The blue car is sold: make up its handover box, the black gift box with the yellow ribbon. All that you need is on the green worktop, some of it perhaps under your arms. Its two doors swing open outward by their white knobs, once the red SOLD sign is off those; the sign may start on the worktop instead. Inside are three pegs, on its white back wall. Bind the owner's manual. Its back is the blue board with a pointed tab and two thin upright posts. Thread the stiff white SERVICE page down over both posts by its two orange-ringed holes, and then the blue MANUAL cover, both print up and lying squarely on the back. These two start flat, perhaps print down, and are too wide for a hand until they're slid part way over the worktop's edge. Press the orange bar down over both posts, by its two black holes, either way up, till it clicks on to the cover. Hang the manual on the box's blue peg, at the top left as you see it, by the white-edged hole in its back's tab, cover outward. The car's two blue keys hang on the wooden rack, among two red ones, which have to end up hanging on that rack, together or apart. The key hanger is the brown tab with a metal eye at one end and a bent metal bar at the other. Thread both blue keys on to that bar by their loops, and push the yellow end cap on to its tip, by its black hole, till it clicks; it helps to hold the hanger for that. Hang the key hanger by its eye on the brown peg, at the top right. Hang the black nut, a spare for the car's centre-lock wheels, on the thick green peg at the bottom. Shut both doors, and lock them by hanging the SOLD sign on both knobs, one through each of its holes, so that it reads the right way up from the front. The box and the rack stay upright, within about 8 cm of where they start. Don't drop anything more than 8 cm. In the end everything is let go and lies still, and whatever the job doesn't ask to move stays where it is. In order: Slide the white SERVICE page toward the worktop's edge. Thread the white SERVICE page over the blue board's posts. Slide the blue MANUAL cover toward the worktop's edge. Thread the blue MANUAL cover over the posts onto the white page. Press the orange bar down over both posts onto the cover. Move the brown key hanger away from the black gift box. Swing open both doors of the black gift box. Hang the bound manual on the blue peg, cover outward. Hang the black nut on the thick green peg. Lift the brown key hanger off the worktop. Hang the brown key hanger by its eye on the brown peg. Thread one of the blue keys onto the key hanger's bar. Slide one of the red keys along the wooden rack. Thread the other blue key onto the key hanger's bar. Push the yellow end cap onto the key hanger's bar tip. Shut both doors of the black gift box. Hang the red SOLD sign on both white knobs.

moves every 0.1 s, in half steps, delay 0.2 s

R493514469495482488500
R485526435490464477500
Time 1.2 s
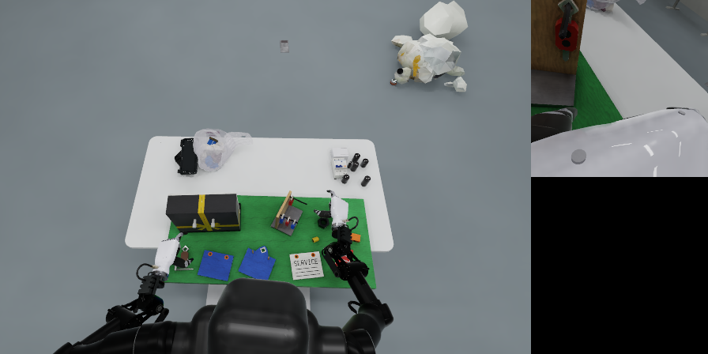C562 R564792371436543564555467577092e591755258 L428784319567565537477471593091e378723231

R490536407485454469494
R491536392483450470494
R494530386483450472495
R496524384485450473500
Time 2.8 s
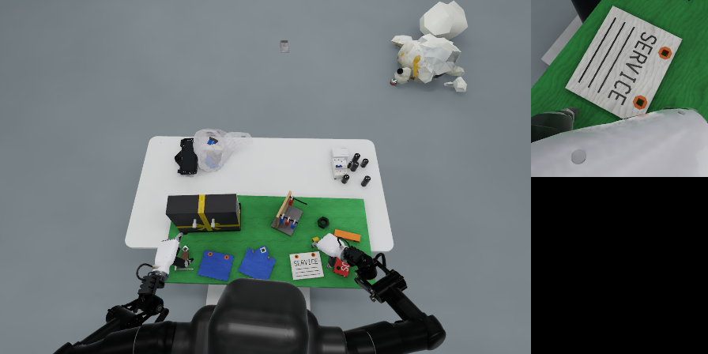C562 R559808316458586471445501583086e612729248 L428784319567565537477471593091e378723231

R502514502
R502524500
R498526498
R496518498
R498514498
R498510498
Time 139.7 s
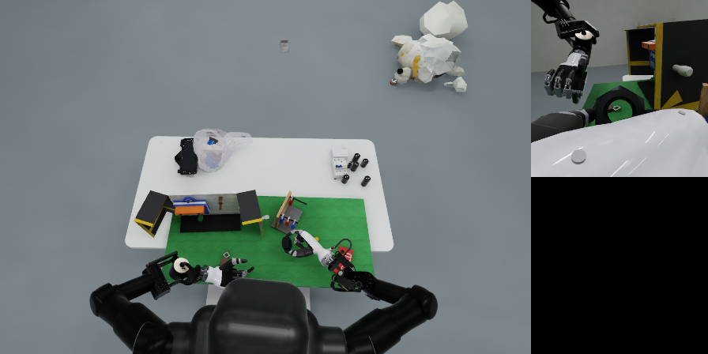C562 R517780319400494498498504600045e606725266 L486781302583474550544585472049e388732268

R411484455521470510490e469550511 L502502496
R428484461517474508490
R462492480511486505490 Le504486518
R485496494504496502490 Le502486516
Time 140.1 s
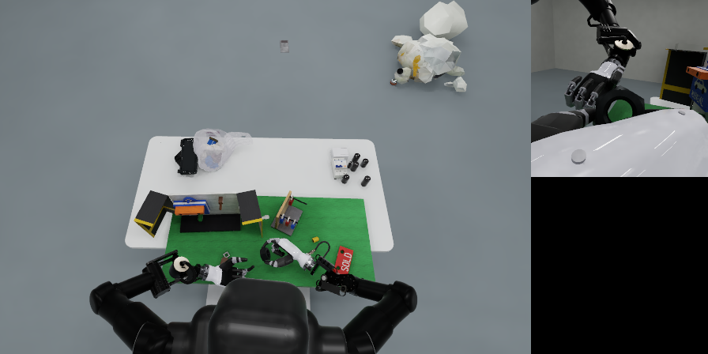C562 R499778309404489476477488597045e601734270 L486781303583474549543586472049e388731269

L499494506
hold
R498496498 L498504496
R498496498 L500504498
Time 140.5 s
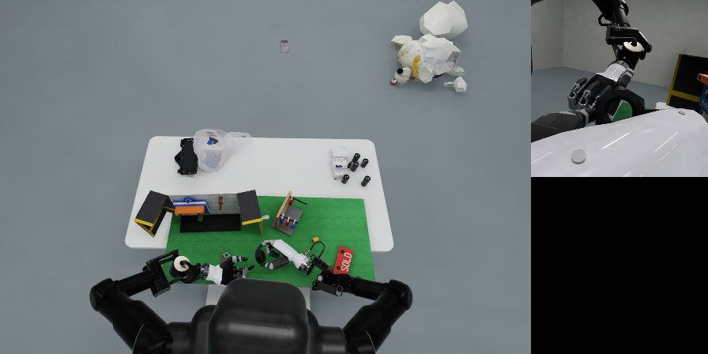C562 R497778309404489474475486596045e599736271 L487780303583473549544586473049e388730271

hold
hold
hold
hold
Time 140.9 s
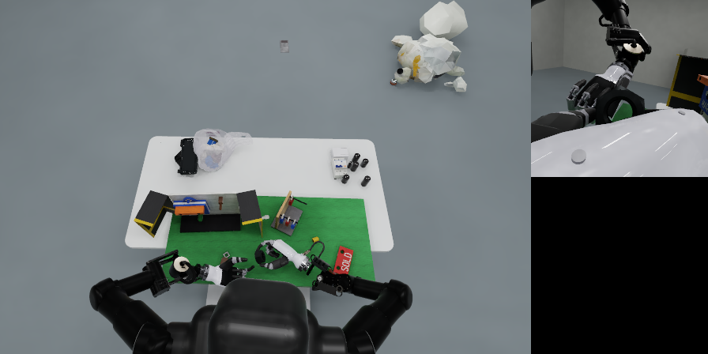C562 R497777308404489474475486596045e599736271 L486781303583474549544586472049e388730271

L515496508
L526492515500502498500
L523492512
L519494508
L519494508e512492523
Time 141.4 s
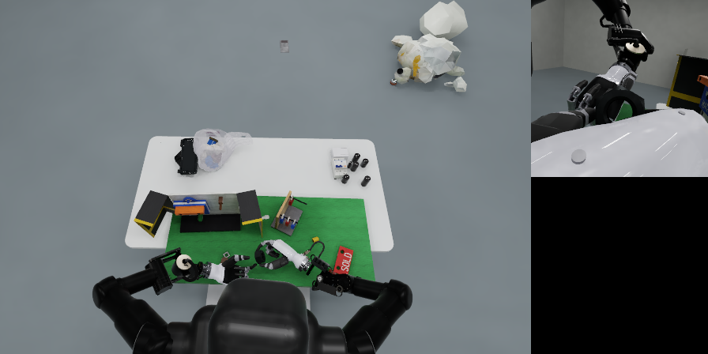C562 R497777308404489474475486596045e599736271 L490780305583473549544585472049e390730273

L519494510e513490525
L517490512
L513494507
L511498505
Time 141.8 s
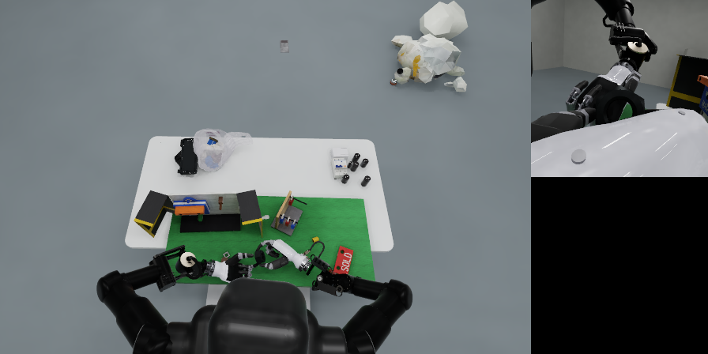C562 R497777308404489474475486596045e599736271 L493779307583473549544585472049e392730277

L508498503
L508496503
L511496505e508488517
L510496503e510488519
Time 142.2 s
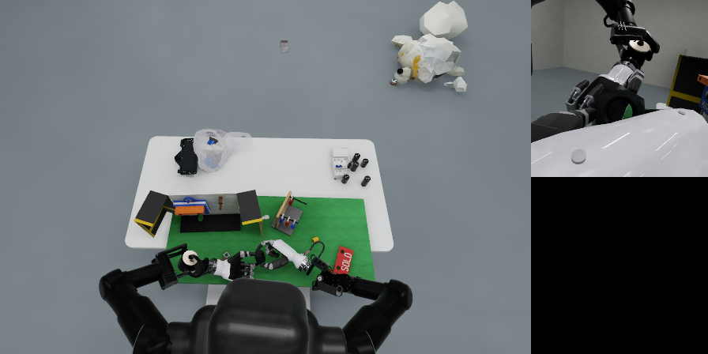C562 R497777308404489474475486596045e599736271 L494778308583473549544585472049e393729278

L506494503504502500460
L504496502502502500460
L502500500500500500460
L502500500500500500460
